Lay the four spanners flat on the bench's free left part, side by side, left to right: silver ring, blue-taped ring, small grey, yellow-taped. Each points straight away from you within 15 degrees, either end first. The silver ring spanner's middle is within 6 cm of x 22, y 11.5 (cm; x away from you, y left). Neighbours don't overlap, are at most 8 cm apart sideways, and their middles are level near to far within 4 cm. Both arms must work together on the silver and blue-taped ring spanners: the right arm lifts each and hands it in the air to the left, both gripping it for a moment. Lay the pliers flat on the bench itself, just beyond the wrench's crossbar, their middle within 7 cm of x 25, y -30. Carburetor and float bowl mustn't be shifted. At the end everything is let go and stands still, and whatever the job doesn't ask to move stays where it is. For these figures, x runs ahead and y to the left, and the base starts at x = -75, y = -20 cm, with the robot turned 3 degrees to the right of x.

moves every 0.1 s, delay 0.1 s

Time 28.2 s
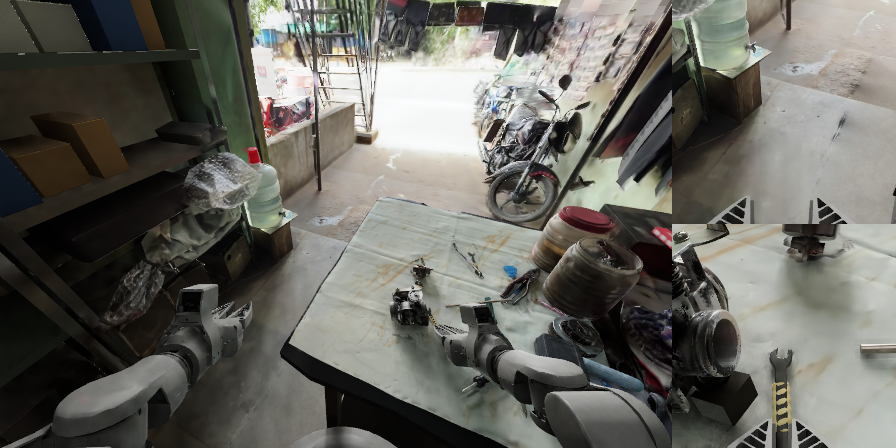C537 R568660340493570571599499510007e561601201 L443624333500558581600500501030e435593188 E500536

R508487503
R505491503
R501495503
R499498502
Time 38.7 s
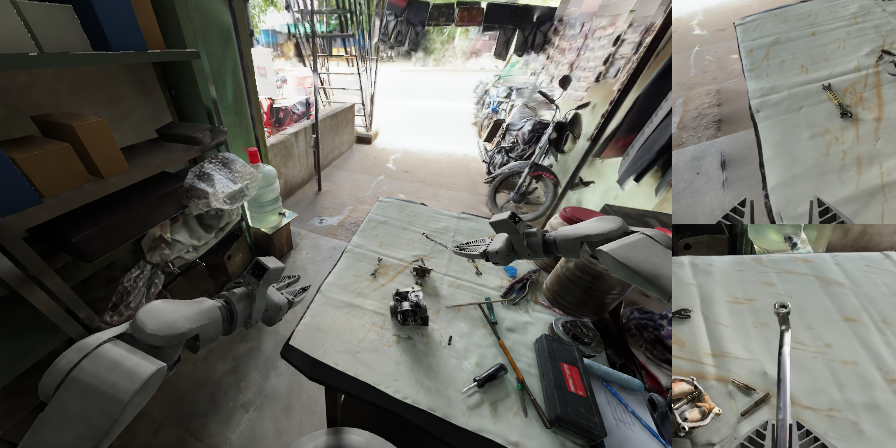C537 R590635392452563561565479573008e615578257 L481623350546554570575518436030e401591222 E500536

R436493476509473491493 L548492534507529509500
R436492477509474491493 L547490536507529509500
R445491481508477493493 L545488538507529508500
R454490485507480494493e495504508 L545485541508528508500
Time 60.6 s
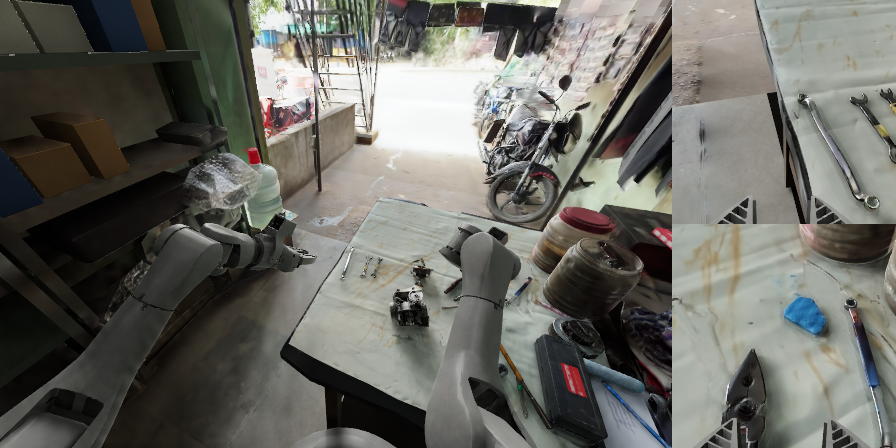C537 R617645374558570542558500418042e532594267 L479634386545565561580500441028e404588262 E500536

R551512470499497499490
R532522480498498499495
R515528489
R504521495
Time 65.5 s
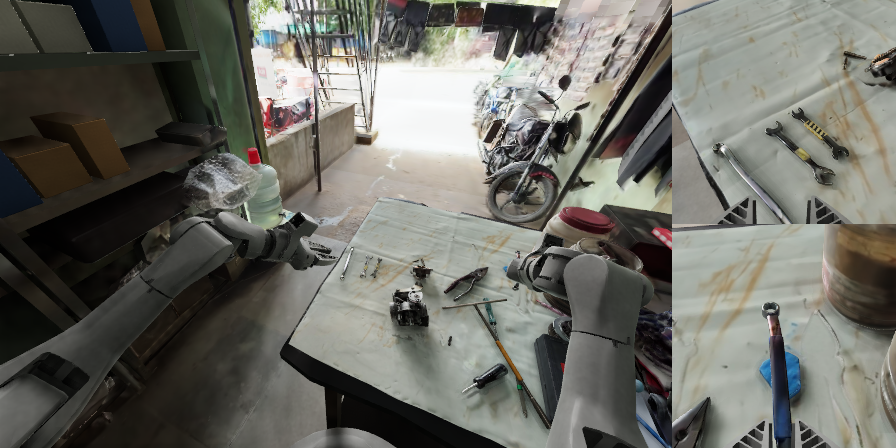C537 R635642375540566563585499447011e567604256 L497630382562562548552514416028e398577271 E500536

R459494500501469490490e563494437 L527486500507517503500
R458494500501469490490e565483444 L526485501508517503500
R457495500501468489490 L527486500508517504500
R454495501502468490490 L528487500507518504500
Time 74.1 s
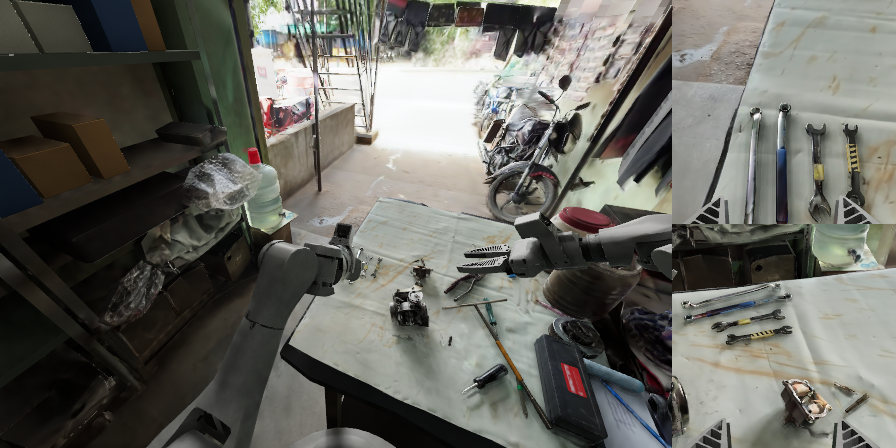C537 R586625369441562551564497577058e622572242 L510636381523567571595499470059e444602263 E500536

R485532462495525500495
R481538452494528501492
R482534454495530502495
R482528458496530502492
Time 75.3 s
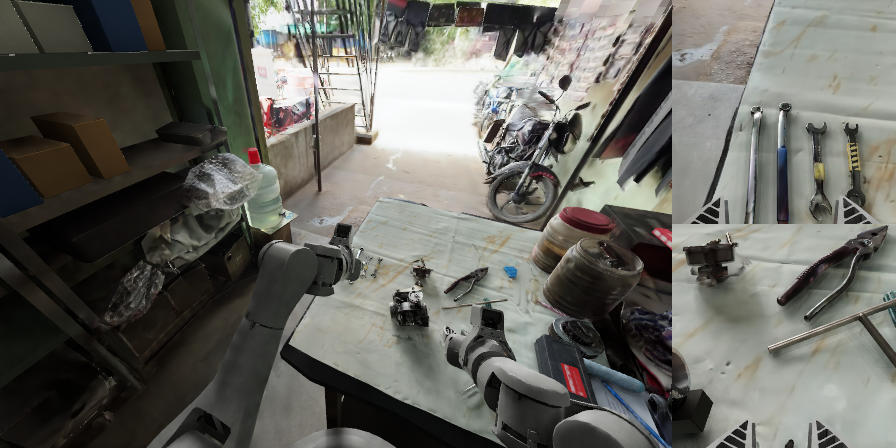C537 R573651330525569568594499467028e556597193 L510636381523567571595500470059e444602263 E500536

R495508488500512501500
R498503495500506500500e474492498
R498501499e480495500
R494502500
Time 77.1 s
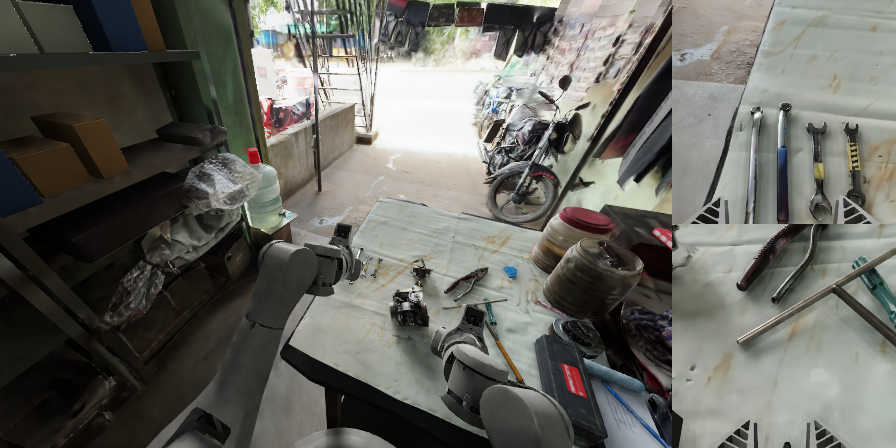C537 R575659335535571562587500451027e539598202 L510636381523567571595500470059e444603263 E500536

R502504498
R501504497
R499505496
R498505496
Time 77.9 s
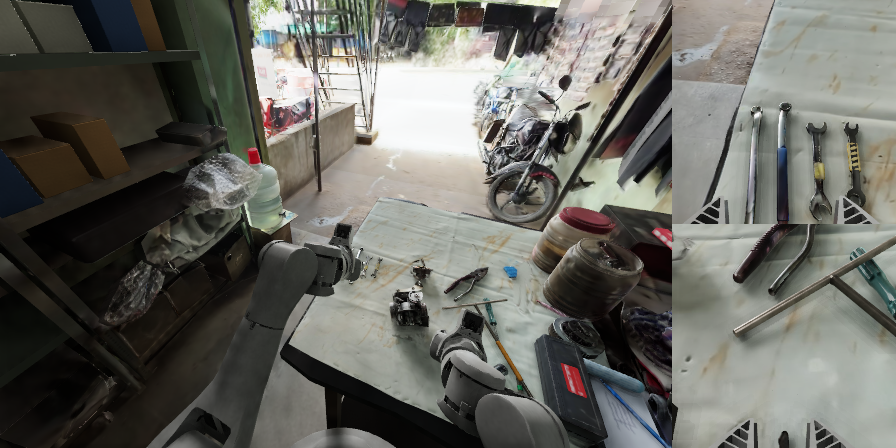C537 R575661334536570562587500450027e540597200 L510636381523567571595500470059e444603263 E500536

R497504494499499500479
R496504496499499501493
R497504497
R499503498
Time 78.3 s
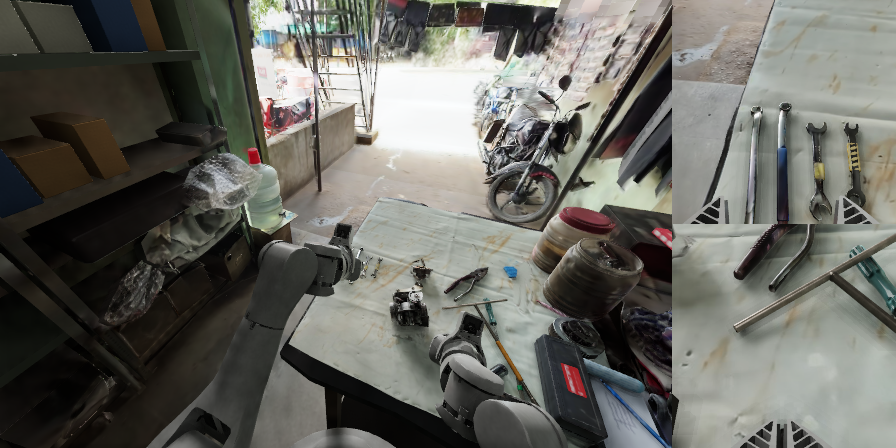C537 R575661333536569562587500450002e540597198 L510636381523567571595500470059e444603263 E500536

R499503498
R499504498
R499504498
R499503498
R499503498
R499503498
R499503498
R500502498
R500500499
R498500500499496500500
R498500501499492500500
R496500502500487500500
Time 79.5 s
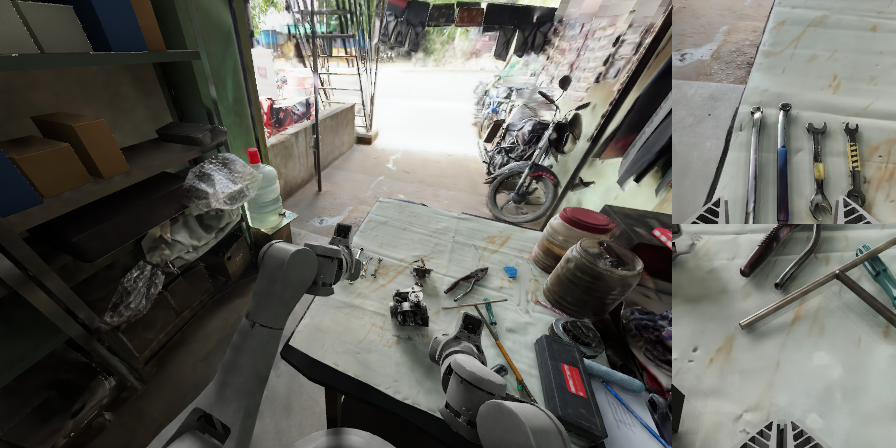C537 R574661333533570563589500454002e542597198 L510636381523567571595500470059e444603263 E500536

R495500501500484499500
R495500501500482499500
R495500501499481499500
R495500501499483499500
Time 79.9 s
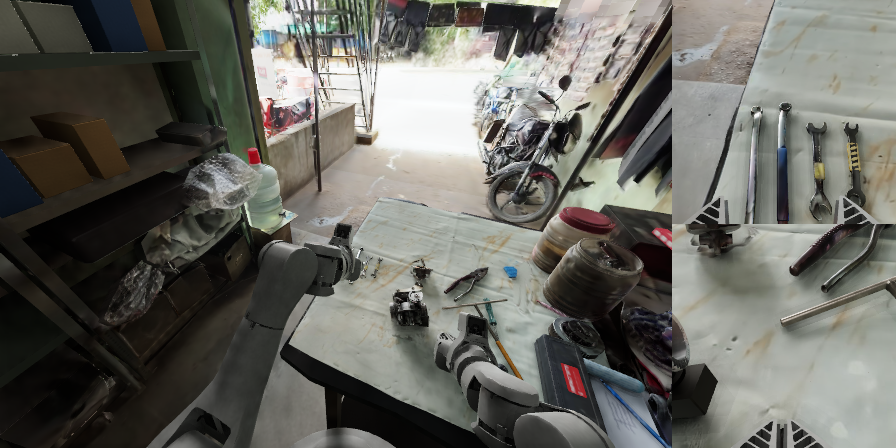C537 R571661335518570569597500475002e555598195 L510636381523567571595500470059e444603263 E500536

R496500501500485499500
R498500500500489499500
R499500500500493500500
R501500501500497500500
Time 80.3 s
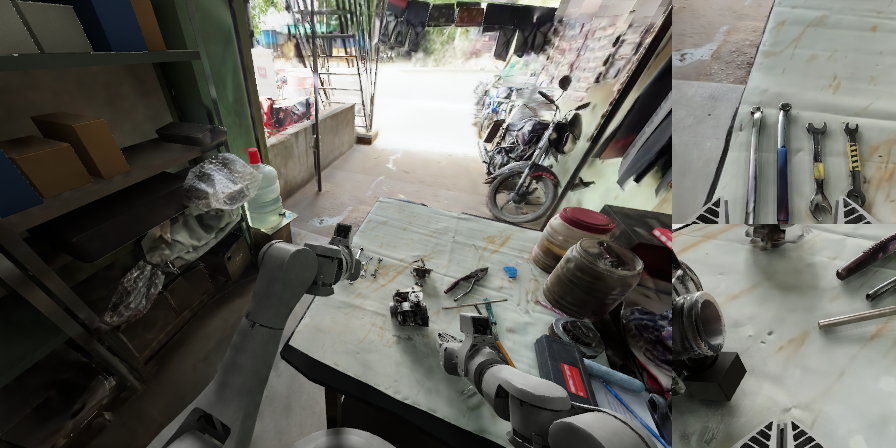C537 R568661335505570571600500493002e567597194 L510636381523567571595500470059e444603263 E500536

R502500501
R502500500
R502500500
R502500500
R502500501
R502500501
R502500500
R502499499
R502498498
R502498498500500500513
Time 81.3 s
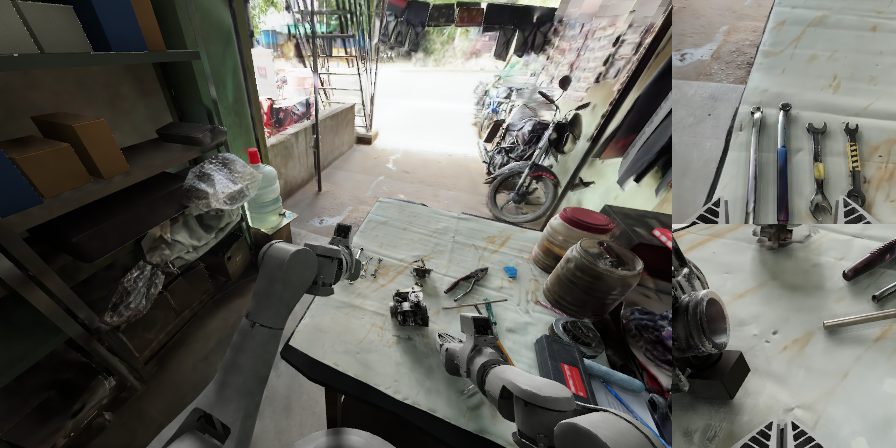C537 R568661335504570571600500495002e569597194 L510636381523567571595500470059e444603263 E500536

R501498499500500500513
R500492497500500500508
R500486493
R502474484501500500516
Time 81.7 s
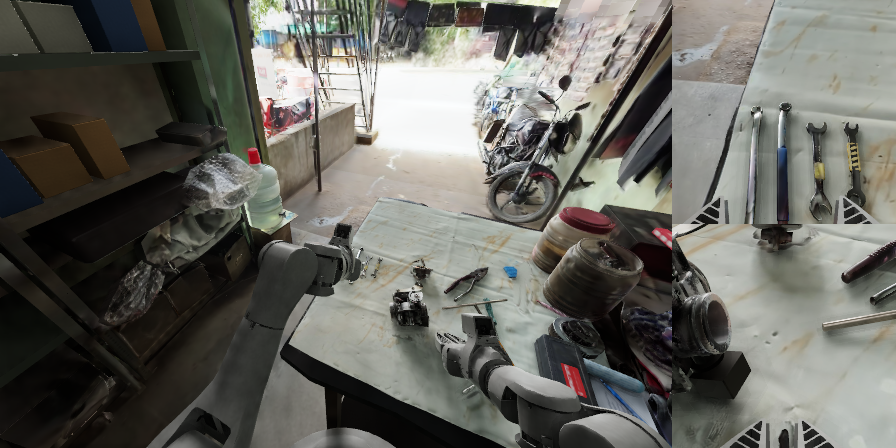C537 R568659334504570572600500495014e569596192 L510636381523567571595500470059e444603263 E500536

R503466476501500500516
R503466472501500499527
R503470472502500499520
R503479479501501500517
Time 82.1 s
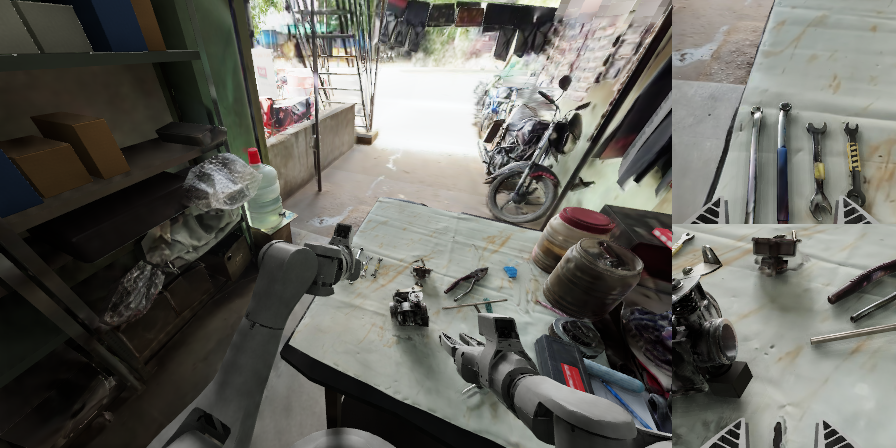C537 R570646326504568573600499495041e569591185 L510636381523567571595500470059e444603263 E500536

R501486486501501500509
R500493493500500500505e504493493
R502497497e505497497
R503498500
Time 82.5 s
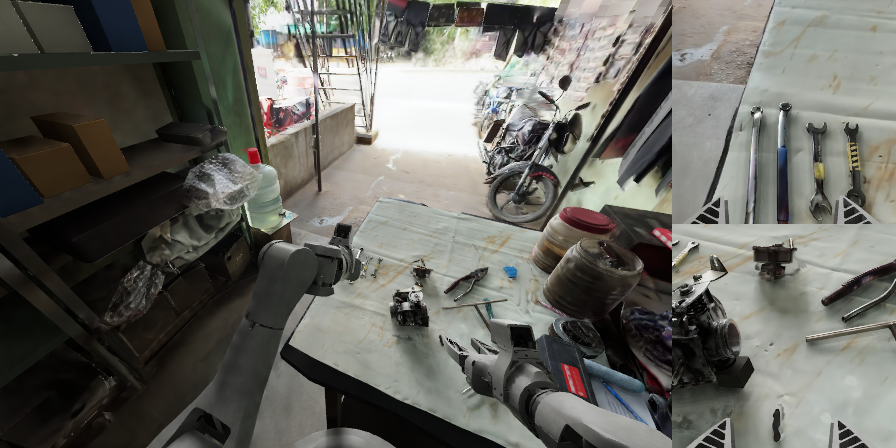C537 R570642321504567574600500495053e569586178 L510636381523567571595500470059e444603263 E500536

R502499500
hold
hold
hold
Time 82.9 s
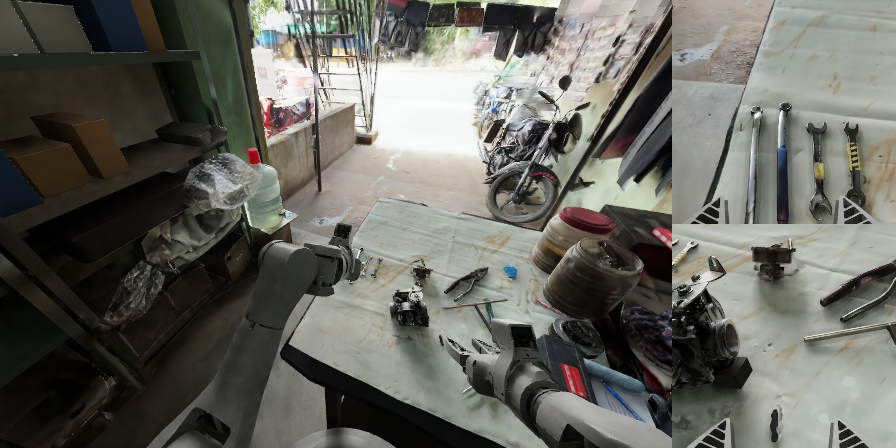C537 R570641321504567574600500495053e570586178 L510636381523567571595500470059e444603263 E500536

hold
hold
hold
hold
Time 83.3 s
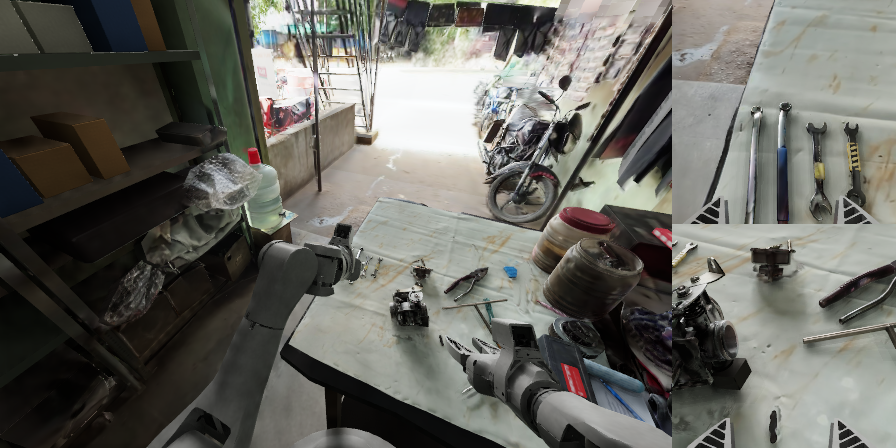C537 R570641321504567574600499495053e570585178 L510636381523567571595500470059e444603263 E500536

hold
hold
hold
hold
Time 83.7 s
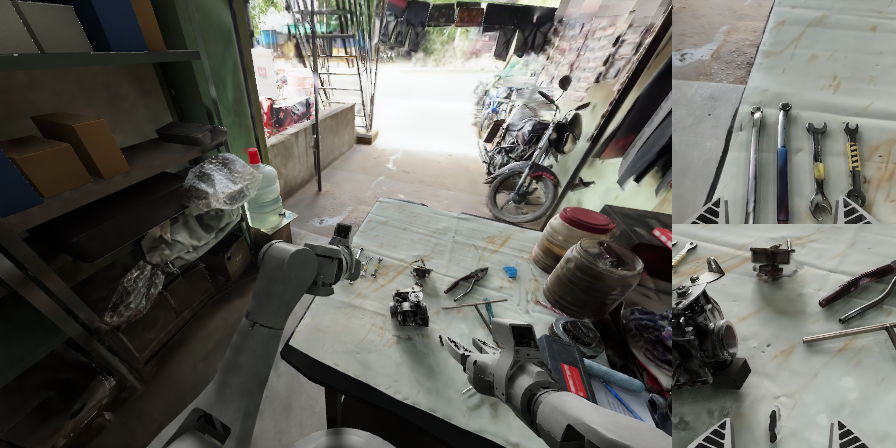C537 R570641321504567574600499495053e570585178 L510636381523567571595500470059e444603263 E500536

done
